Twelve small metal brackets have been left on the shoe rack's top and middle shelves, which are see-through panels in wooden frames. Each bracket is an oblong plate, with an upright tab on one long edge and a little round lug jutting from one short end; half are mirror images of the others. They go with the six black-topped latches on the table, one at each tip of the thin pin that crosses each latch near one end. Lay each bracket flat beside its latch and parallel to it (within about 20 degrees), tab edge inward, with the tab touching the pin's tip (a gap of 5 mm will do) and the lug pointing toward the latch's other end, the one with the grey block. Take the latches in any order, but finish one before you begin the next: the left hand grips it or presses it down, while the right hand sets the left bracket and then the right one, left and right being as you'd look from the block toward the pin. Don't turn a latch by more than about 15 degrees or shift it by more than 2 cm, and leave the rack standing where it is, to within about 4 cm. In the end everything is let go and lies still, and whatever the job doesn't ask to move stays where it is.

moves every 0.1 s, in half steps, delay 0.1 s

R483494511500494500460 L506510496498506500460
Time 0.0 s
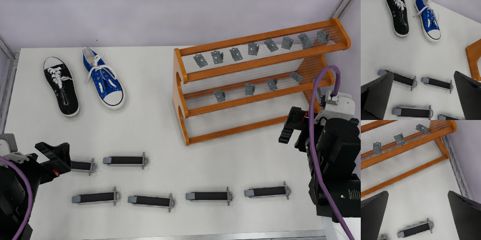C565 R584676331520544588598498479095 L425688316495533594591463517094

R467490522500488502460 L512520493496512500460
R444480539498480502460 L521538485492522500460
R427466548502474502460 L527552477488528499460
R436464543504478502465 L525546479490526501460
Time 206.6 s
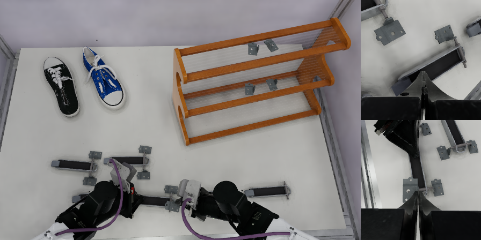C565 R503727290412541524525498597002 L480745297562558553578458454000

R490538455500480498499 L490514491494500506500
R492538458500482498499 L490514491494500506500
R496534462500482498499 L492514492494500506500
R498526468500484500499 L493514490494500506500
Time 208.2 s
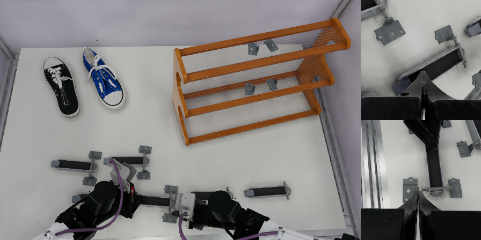C565 R501736283411542515515498599002 L480745297562558553578458454000

R500504492 L492514492494500506500
L492514492494500506500
L492514492494500506500
L493514490494500506500
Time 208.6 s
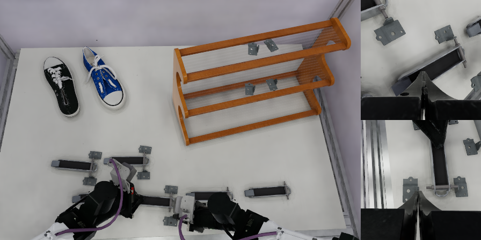C565 R501737281411543513513498599002 L480745297562558553578458454000

L493514490494500506500
L493514490494500506500
L490514491494500506500
R494510508504498504499 L490514491494500506500
R485522513506496508499 L492514492494500506500
R487536509504496504499 L493514490494500506500
R494534506500498502499 L493514490494500506500
R496516504502498504499 L493514490494500506500
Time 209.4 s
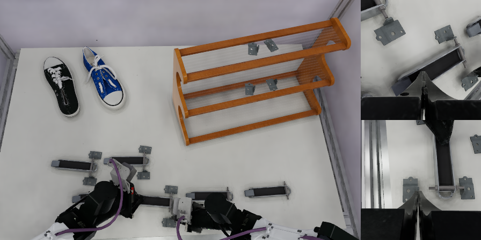C565 R500743281411545510511499599002 L480745297562558553578458454000

R493500510504500506499 L490514491494500506500
R497506512 L490514491494500506500
R501508512 L492514492494500506500
R503508512 L493514490494500506500
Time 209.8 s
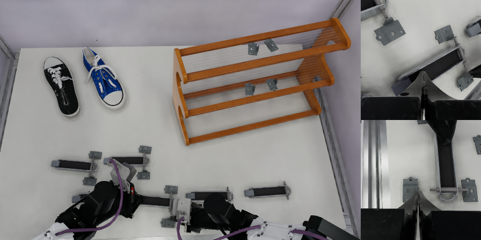C565 R499744281410543509509498600002 L480745297562558553578458454000

R503506514500502498499 L493514490494500506500
R505506518 L493514490494500506500
R505506522 L490514491494500506500
R505506526498504498499 L490514491494500506500
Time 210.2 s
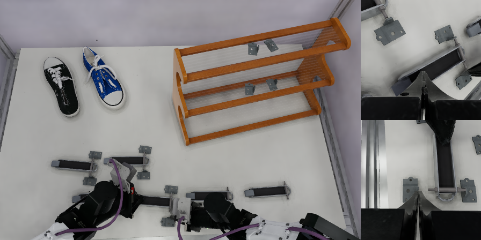C565 R500745282410543509509498600002 L480745297562558553578458454000

R501502520 L492514492494500506500
R497498516 L493514490494500506500
R497498514 L493514490494500506500
R497498514 L493514490494500506500
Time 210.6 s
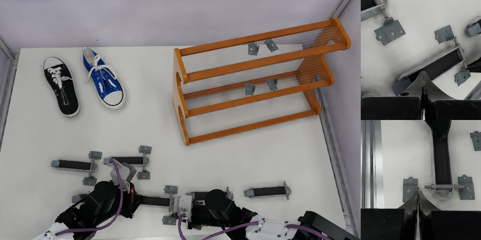C565 R500745283410543509510498600002 L480745297562558553578458454000

R495498514 L490514491494500506500
R497498514 L490514491494500506500
R497498512 L492514492494500506500
R498498508 L493514490494500506500
L493514490494500506500
L493514490494500506500
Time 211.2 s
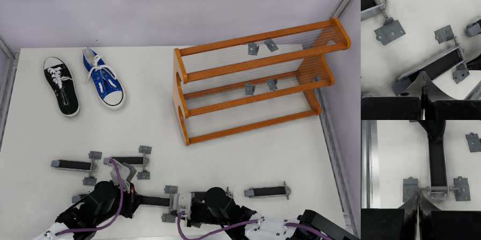C565 R500745285410543510511498599002 L480745297562558553578458454000

L492514492494500506500
L490514491494500506500
L490514491494500506500
R502500500500500500514 L493514490494500506500
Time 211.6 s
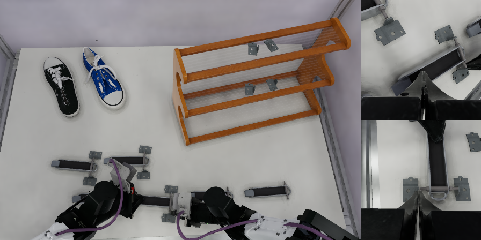C565 R500745285410543510511498599002 L480745297562558553578458454000

R500500500500500500511 L493514490494500506500
R500500500500500500509 L492514492496500506500
L490514491494500506500
L490514491494500506500
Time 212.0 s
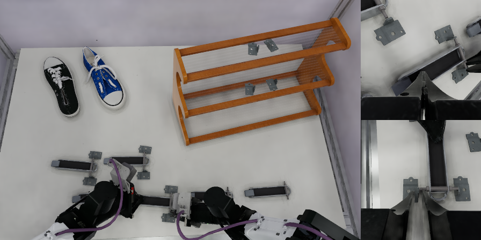C565 R500745285410543510511498599013 L480745297562558553578458454000

L490514491494500506500
L493514490494500506500
L492514492496500506500
R510492499 L492514492496500506500
R518484499 L490514491494500506500
R524470497 L502496502500500498500
R528460496 L511478511506500492500
R531472490496498494509 L521460521513500487500
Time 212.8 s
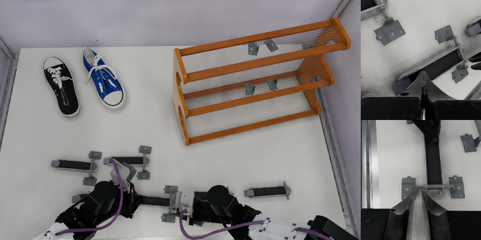C565 R501741286410542512512497599013 L480745297562558553578458454000

R533488488491498487509 L528444530519500481500
R536488506487504485507 L526444529519500481500
R539480524485508485500 L527446527519500481500
R540466544489514487500 L527446527519500481500
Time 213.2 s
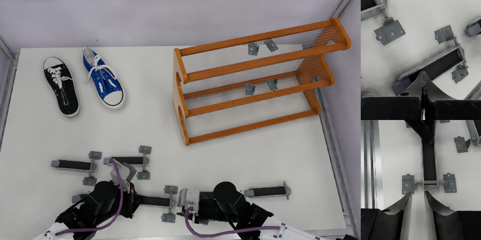C565 R505736287411543513513498599021 L480745297562558553578458454000

R537458550490516491500 L526446529519500481500
R535458550492516494500 L526446529519500483500
R539462548492516494500 L526446529519500483500
R539458548492516496500 L527446527517500483500
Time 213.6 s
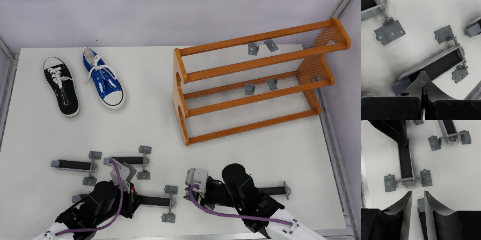C565 R510728298414546522524500597021 L480745297562558553578458454000

R539454550494516498500 L525448527517500483500
R526468531496510498500 L525450527517500483500
R526466529496510498500 L523452525515500485500
R530466534496510498500 L519460521513500489500
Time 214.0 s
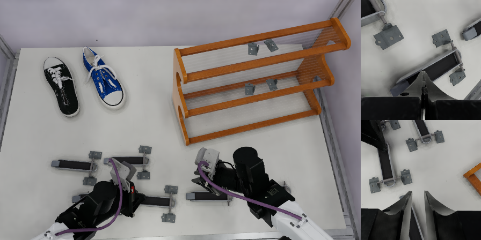C565 R515720308417546530534500594021 L481743298564554555577457453000

R535452548496516500500 L513468515509500490500
R530464540496512500500 L508480508506500494500
R526468533494510498500 L504492502
R528472534492510498500
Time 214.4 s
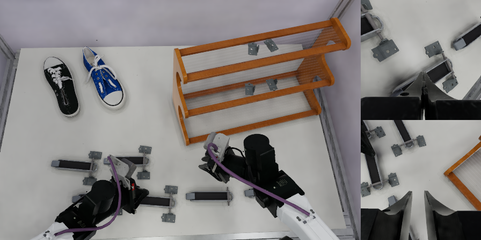C565 R520712316419545538542499591021 L484738301566548557575455451000

R534460546492514498500 L498504498
R528468538496512500500 L498506498
R528468536496512500500 L498506498
R530470536494512500500 L498506498
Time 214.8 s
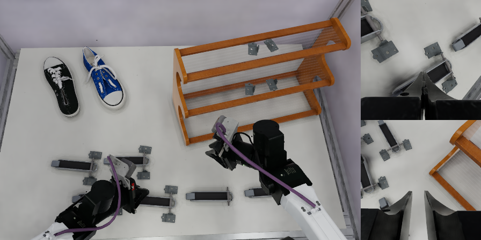C565 R525706324423546544549500587021 L484738301566548558575455451000

R535460548492514500500 L498504498
R528466540496512500500 L498504498
R528468536494512500500 L498496498
R530470534492512498500 L498488498
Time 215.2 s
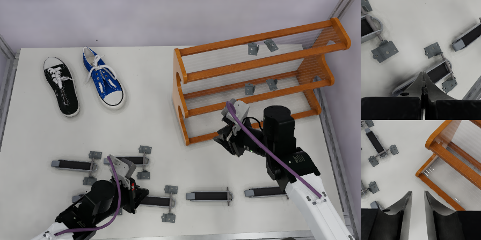C565 R530699332426545550556500583021 L484738301566548558575455451000

R537458548492516500500 L498482500
R532468538494514500500 L498484500
R534472534494514500500 L496486498
R534472534492514500500 L496488494
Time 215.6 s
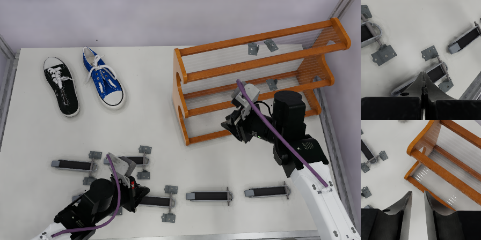C565 R535692340430546555562500578021 L484734301567546558574455450000

R541460548492518500500 L496482494
R536470538494516500500 L496484496
R536474536492516500500 L504486498496498504500
R538476536492518500500 L512490499494496506500
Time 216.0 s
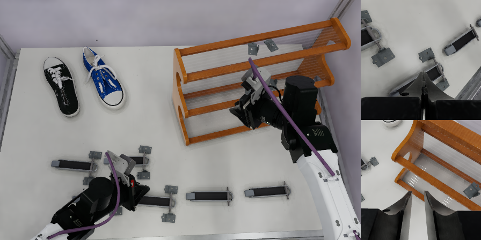C565 R540685347434545560567500574021 L484731302567546558574455450000

R547464551492522500500 L520486501492494508500
R540474540492520500500 L514492501494492508500
R542476538492520502500 L524508503491490510500
R544478540490520501500 L534524502489490511500
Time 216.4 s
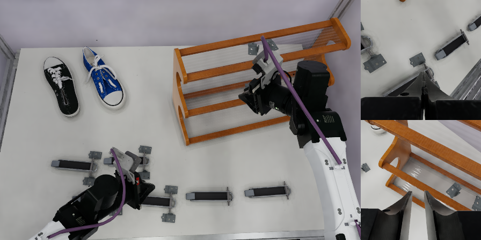C565 R546679354438545565572499569021 L489725302568546558574454450000

R551468555490524501500 L552528503487490511500
R542478542492522502500 L538520506491490510500
R542480542492522502500 L546514507494490508500
R542482540492522502500 L554512507494490508500
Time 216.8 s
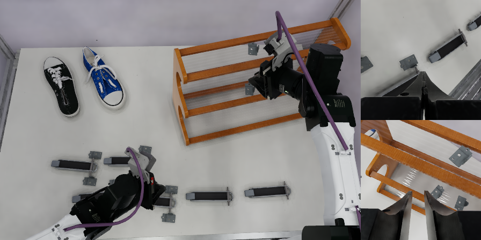C565 R552673362443545569577500564021 L497728301565551556576455453000

R549468559494524502500 L576514502493492510500
R542480546496520502500 L556516501493494510500
R544486546494522502500 L552520501495494510500
R542488544494522502500 L550522501495492510500
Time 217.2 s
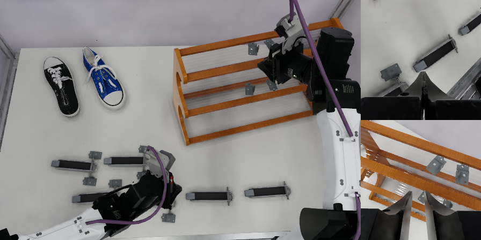C565 R557667371448543574582499558021 L509727301565553554576455453000

R543478554498522502500 L558524501495494510500
R538486544498520502500 L546524497495496510500
R534498536496518504500 L532526498495494510500
R528502532496516504500 L522526501497494510500
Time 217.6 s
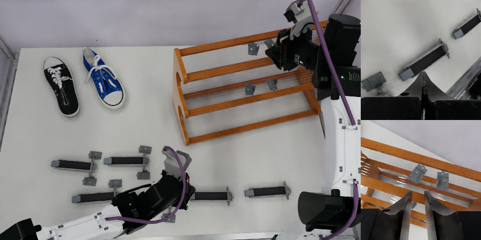C565 R562663378453542578585498552021 L518728301564555553577455454000

R528498534498516504500 L524528501497494510500
R526500531498516502500 L520530499497496510500
R523502525496514502500 L514528499500494508500
R517502515496512502500 L504522500500494508500
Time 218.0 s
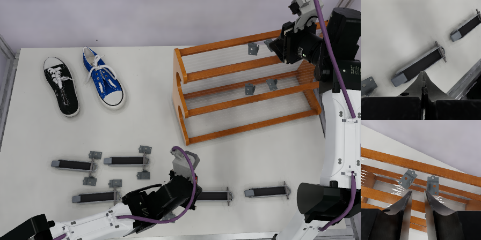C565 R565662383456541580587498549021 L523730301563556553577456455000

R515506513496510502500 L500524500500494506500
R515512513496510502500 L498526504500496506500
R513514517496510502500 L498532504500496506500
R513516521496512502500 L500534504502496506500
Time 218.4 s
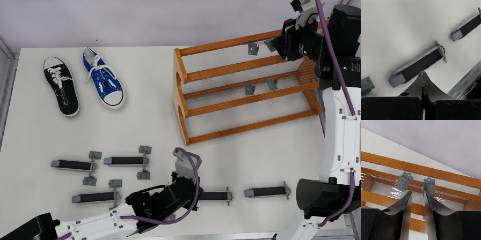C565 R566662385457541581588499548021 L524732300562558553578456456000

R513512519498512502500 L502528504
R511506515498510502500 L500522504
R509500511500508502500 L498516502
R507498510502508502500 L496514502
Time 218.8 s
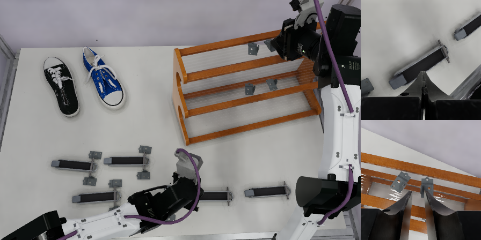C565 R567664386458542581589499546021 L525734300562558553579457456000

R508500508500508502500 L494516502
R508502508500508502500 L494516502
R508502506500506502500 L494516502
R506502506 L494516500
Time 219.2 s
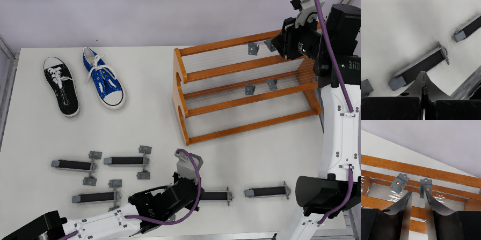C565 R567663387460542581590500544021 L525734301561557554579457456000

R504504504 L492514498
R502506502 L494510498
R502506500 L494508498
R500508500 L496504498
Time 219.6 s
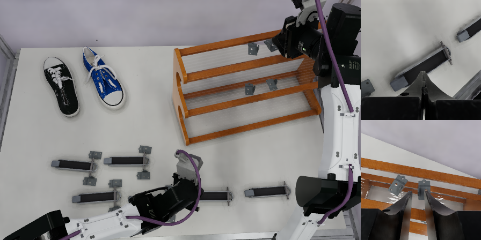C565 R568663388461541582590500543021 L525735301560558555580458456000

R500506498 L498504498
R500504498
hold
hold
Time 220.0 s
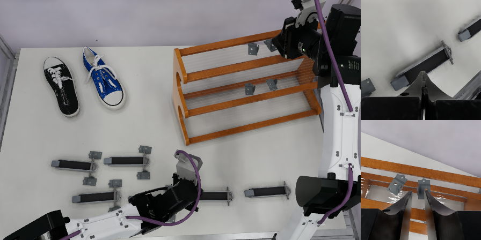C565 R568664388461541582590500543021 L524736301560558555580459456000

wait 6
R491512510504500498500 L504516500500500498500
R487524521506498498500 L508530502500500494500
R487524521506498498500 L508530502
R491512512508500498500 L506530502500500496500
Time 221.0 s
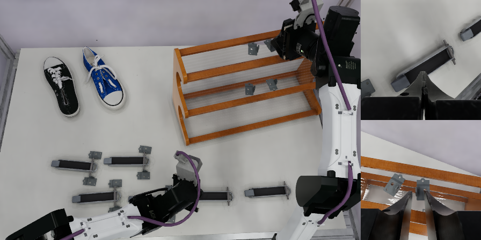C565 R568668389461543581590501543021 L524739300560559555580459457000

R492498508510500499500 L508516502
R490502501506500498500 L510512505502500494500
R490488495508500498500 L506508502
R490480493510500499500 L504510502500500498500
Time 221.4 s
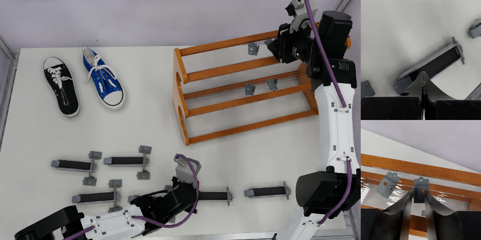C565 R568674391461544581590502543021 L524744300559559555580459457000

R490480491508500498500 L502506500
R491484489506500498500 L502508500500500500500
R491486489 L498510498
R491488489 L494516496498500506500
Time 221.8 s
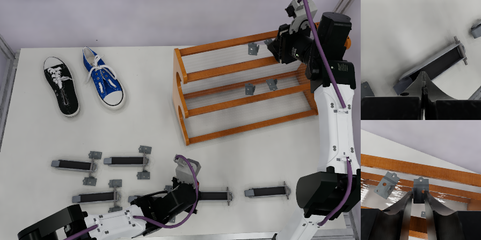C565 R568674391461543582590501543021 L524745300560559555580458457000

R491490489 L490520493496502508500
R489490489 L488520493496502508500
R491490489 L488520493496502508500
R491490489 L488520493496502508500
